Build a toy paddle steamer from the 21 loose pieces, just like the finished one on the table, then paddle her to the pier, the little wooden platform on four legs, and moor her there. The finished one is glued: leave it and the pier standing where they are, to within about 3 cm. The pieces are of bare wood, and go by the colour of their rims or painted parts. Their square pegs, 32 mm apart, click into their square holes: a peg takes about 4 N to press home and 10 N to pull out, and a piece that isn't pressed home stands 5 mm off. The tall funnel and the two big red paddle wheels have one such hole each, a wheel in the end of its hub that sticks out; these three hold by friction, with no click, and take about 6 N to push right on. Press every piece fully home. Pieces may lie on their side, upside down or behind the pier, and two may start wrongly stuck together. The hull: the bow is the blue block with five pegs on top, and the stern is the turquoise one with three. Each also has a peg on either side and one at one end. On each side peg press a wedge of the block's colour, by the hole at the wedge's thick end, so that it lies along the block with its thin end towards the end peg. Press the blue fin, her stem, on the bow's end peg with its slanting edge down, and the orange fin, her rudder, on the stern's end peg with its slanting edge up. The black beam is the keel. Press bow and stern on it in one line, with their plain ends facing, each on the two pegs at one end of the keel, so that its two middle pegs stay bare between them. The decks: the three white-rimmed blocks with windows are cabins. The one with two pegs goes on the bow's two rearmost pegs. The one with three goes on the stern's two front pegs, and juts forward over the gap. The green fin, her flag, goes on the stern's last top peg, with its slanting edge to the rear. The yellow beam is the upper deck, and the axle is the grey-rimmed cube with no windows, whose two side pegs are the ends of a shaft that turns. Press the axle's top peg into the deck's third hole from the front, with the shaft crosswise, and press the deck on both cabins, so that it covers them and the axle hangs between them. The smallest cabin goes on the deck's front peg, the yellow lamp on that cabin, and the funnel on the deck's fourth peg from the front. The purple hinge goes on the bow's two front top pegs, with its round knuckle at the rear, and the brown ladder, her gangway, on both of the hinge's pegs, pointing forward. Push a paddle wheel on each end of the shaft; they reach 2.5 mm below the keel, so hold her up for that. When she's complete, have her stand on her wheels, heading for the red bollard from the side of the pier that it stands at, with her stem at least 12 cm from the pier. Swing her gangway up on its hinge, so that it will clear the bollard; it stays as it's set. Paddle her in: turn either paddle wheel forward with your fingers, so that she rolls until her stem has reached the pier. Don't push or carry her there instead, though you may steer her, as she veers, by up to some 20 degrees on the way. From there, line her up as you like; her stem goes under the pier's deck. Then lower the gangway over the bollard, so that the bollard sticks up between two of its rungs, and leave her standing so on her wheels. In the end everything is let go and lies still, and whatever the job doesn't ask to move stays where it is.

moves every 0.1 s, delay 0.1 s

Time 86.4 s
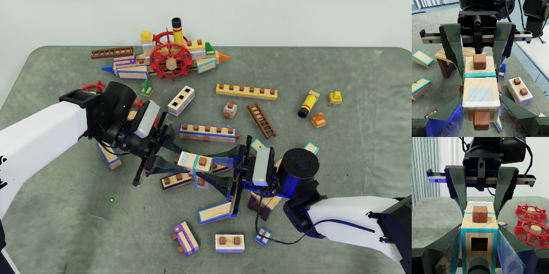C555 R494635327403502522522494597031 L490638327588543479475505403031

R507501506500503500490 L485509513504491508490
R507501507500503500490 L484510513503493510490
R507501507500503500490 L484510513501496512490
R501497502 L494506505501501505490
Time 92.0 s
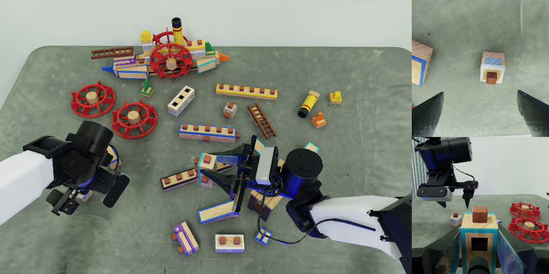C555 R496636329403503525525494597031 L428661329471590534459520411085

L556506494517481465500
L559504491514480461500
L560501489512480459500
L559498485507482457500
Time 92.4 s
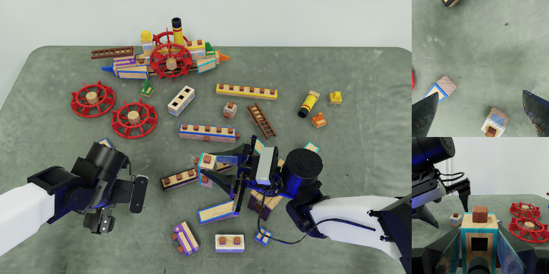C555 R496636329403503525525494597031 L449664324501588547494547412086

L559496481503483456500
L557492476498485455500
L555489472495487454500
L550488467490490456500
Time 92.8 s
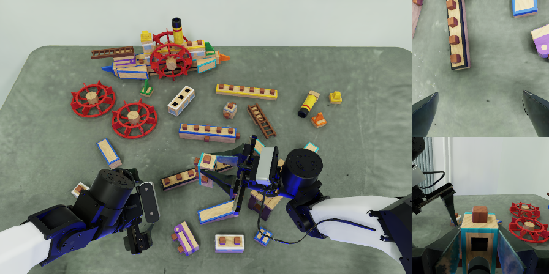C555 R496636329403503525525494597031 L467664316533580551529543414086

L546487465487492457500
L536494470486495466500
L528501476487496474500
L518510488492498485500
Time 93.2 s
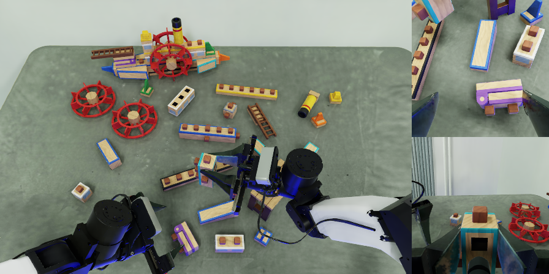C555 R496636329403503525525494597031 L483664302563565542550508414086

L512515497496498492500
L507507502499499495500
L505498502501499496500
L504494502501500497500
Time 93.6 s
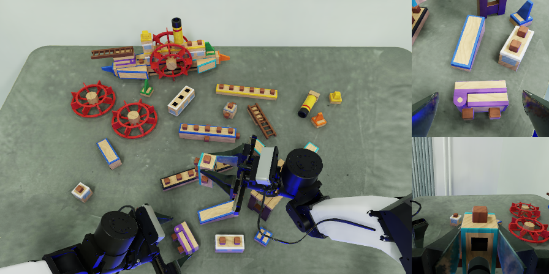C555 R496636329403503525525494597031 L485669300566563540551502414086

L503496502
L502496502
L502496501
L501497501
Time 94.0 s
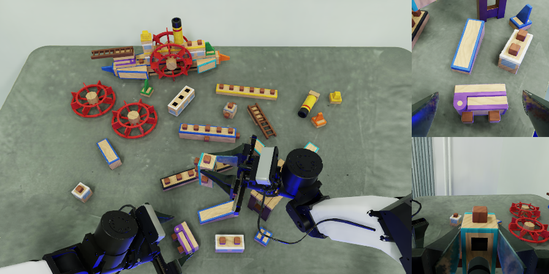C555 R496636329403503525525494597031 L485668301567563540551502414086

L501498501
L501498501
hold
hold
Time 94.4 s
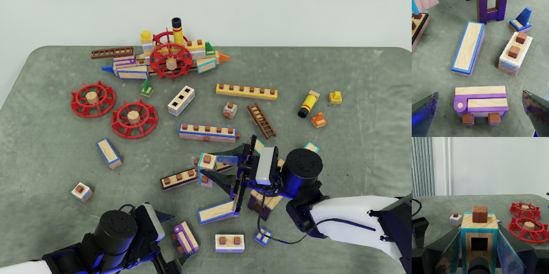C555 R496636329403503525525494597031 L486667301567562541551501414086

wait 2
L502509502
L504519503499500500500
L506524504
L508523505
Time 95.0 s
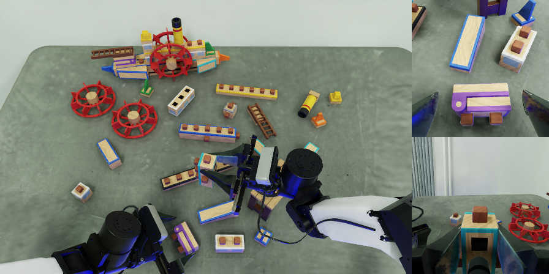C555 R496636329403503525525494597031 L487674302566563539551500414086

L507516504
L505510503
L503503501501500499460
L501502500500500499460
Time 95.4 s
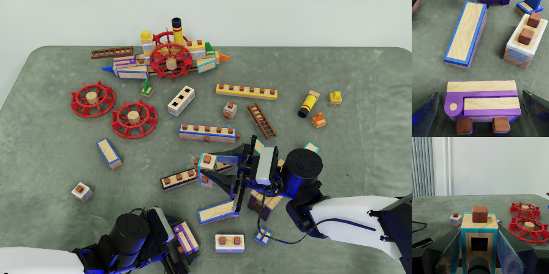C555 R496636329403503525525494597031 L489679303567562540551500414074

L500501499500500500460
L499501499500500500460
L499502498500500501460
L499502498500500501460
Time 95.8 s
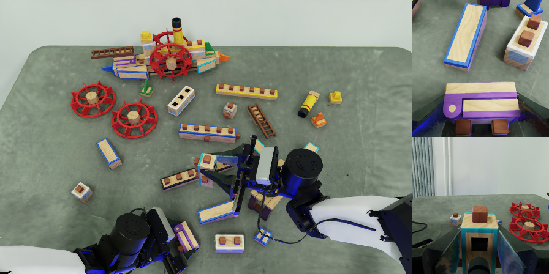C555 R496636329403503525525494597031 L489679303568562540551500414063

L499502499
L499502500
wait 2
L499489500
L500478501
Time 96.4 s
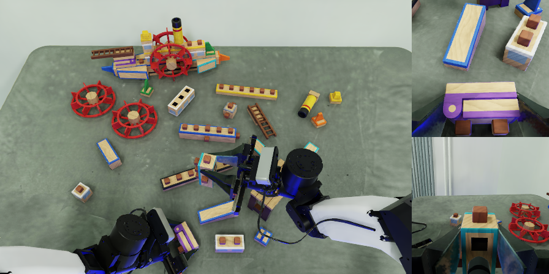C555 R496636329403503525525494597031 L488678303567562540551501414063

L497468504499499502490
L493466505498497505490
L482474507496495512490
L474483509494494517490
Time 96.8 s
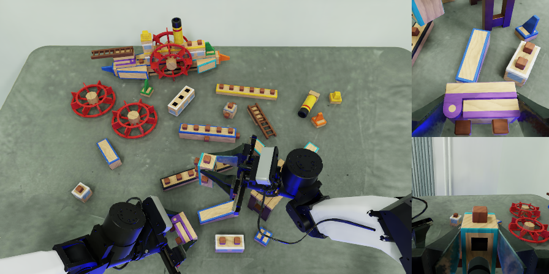C555 R496636329403503525525494597031 L487664305563565542554502416063

L460503509490493526490
L451516508487492532490
L442523502483493536490
L438521497480494538490
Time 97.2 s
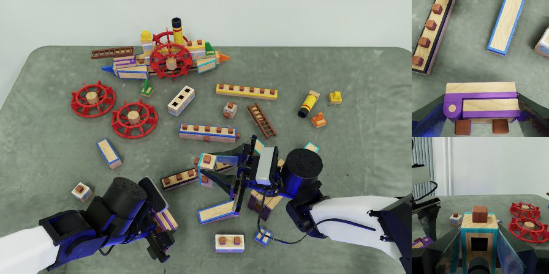C555 R496636329403503525525494597031 L470667309531588535561510421063

L435512491478496538490
L434504486476497537490
L435494482473499535490
L436488479471501534490
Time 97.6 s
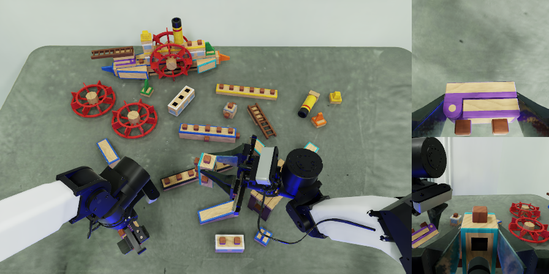C555 R496636329403503525525494597031 L447670306485599506559514421063

L443493479470503531490
L449501479470503528490
L463512484476503520490
L474517488482503513490
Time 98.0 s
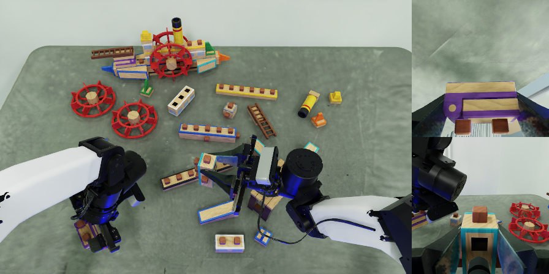C555 R496636329403503525525494597031 L429670299453584475554505416063

L486519493490502507490
L493518496495501503490
L497514499
L498511499
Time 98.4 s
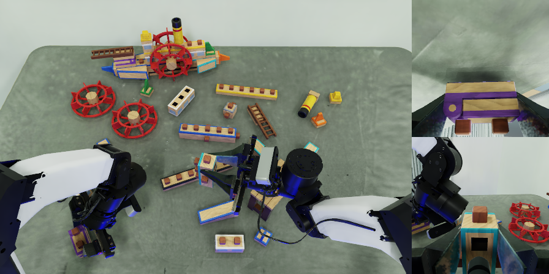C555 R496636329403503525525494597031 L426677298448580469553501415063

L498505498
L498502498
L498502498
L499502498
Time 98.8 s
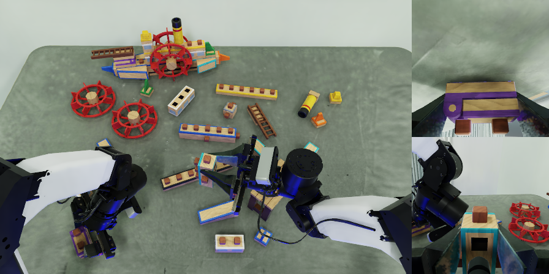C555 R496636329403503525525494597031 L426678298448579469552500415063

L499502498
L499502498
L499502499
L499502499
L499502499
L499502499
L499501499
L499501499
L499502499
L500502499499500500525
L500501499499500500525
L500500499499500500520
L502500497
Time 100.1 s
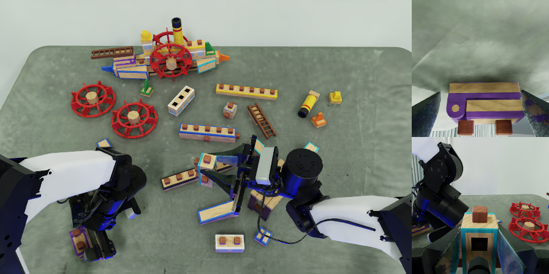C555 R496636329403503525525494597031 L425679298446578469551501414085

L503500498
L503500498
L502500498
R498503507506507497490 L505483501
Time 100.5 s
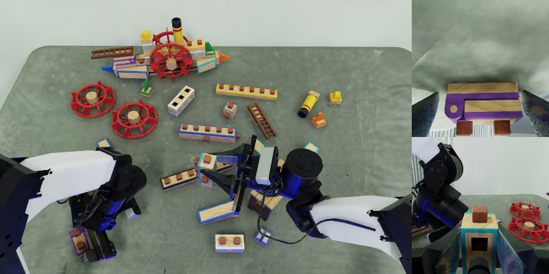C555 R496636329403503525525494597031 L425679298447578468551500414086

R496505514511513494490 L508466504
R496508520515518491490 L507450507502500500465
R497509521516519490490 L504444506503499500465
R499509519515518490490 L508460518507496497460
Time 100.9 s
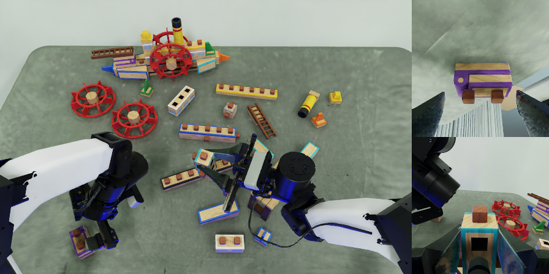C555 R494638334410505542540477589031 L430665301451582471554502416056

R501508516513516490490 L513478529511493494475
R502503510509510494490 L519499545516490490487
R502501505504504497490 L524510556519488487500
L525514565521487486500
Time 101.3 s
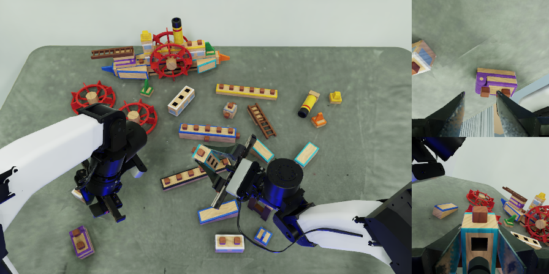C555 R494641338416508554548463579031 L437663316466592481565508424032

L525513569522488485500
L522508571522488485500
L521505573522488486500
L518500574522489486500
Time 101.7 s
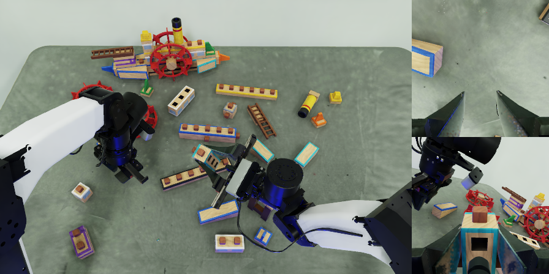C555 R494641338416508554548462579031 L446668342487599503578512438032

L516497575523490486500
L512492576523490485500
L510489576523490485500
L506484576524491485500
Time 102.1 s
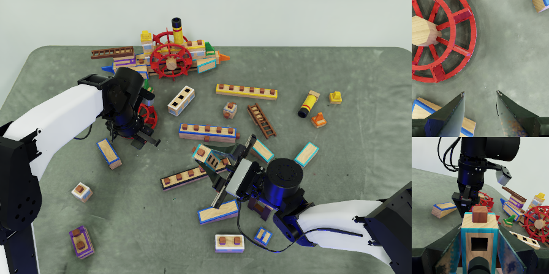C555 R494641338416508554548463579031 L452667369505596529587510452032

L504480576524491485500
L500474575525492485500
L497471574525493486500
L494472568524494487500
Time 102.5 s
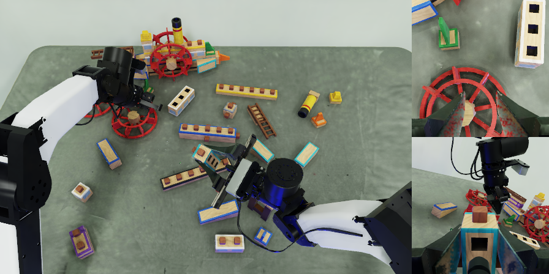C555 R494641338416508554548463579031 L453660397518581556593505463032

L492474562524494488500
L492493545517496491500
L493509532511497494500
L497523519505498498500
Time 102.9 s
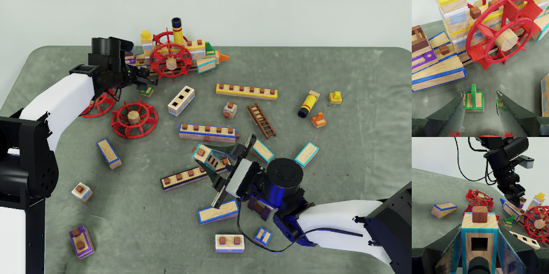C555 R494641338416508554548463579031 L450659414525564573595500468032

L499527512
L499515508
L499504505
L498496504
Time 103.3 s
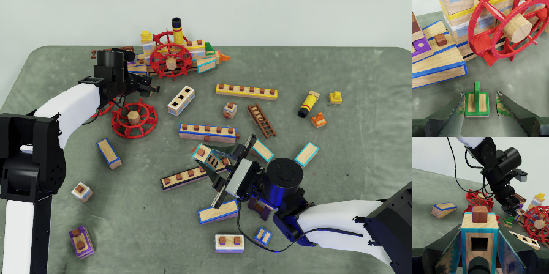C555 R494641338416508554548463579031 L450667416525564573595499468032

L498496504
L498497503
L498497503
L498497503
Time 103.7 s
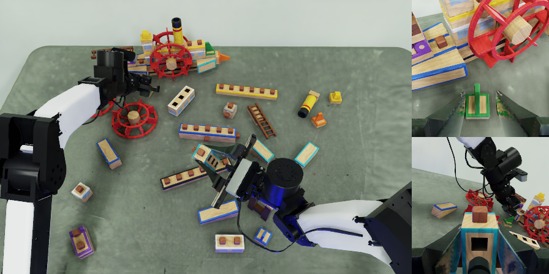C555 R494641338416508554548463579031 L450666417525563574595500469032

L499498502
hold
hold
hold
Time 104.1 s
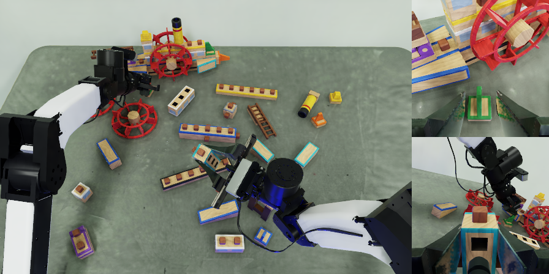C555 R494641338416508554548463579031 L450666417524562574595501469032

hold
L500507504499501499500
L500515509499503499500
L500521507499503499500
L500523505
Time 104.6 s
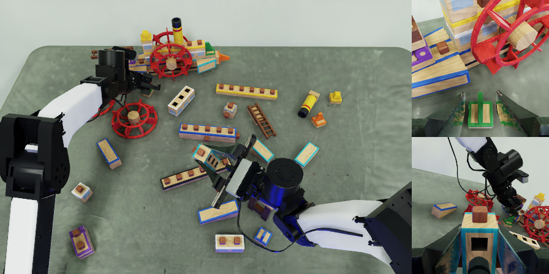C555 R494641338416508554548463579031 L450670420525563574595499468032

L501516504
L502511504
L502506502500501500468
L501503501500501500468
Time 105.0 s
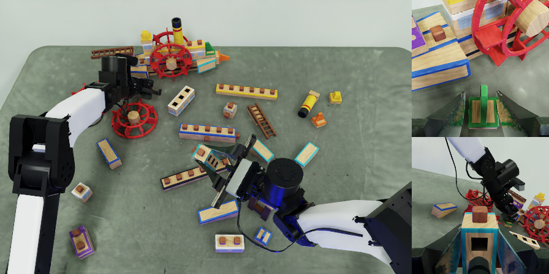C555 R494641338416508554548463579031 L450675421525563574595499468018

L501501500500501500482
L501501499500501500495
L501501499500501500495
L501501499500501500495
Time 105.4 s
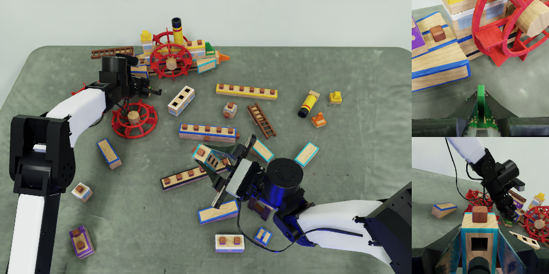C555 R494641338416508554548463579031 L450675421526562574595499468005

hold
hold
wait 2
L500485493
L499470487
